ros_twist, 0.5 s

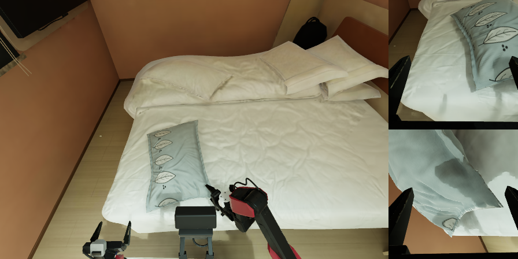R 326 -50 97, 71 53 -47, -38 -28 -89, 96. L 127 337 262, 100 3 -8, 3 -100 -7, 106. Camera -54 -6 1019, 67 4 -74, 2 -100 -3

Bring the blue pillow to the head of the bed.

right_twist: {linear: {x: 0.043, y: 0.040, z: -0.017}, angular: {x: 0.06, y: -0.07, z: 0.00}}
right_gripper: {position: 0.045}
left_twist: {linear: {x: 0.000, y: 0.000, z: 0.000}, angular: {x: 0.00, y: 0.00, z: 0.00}}
left_gripper: {position: 0.106}
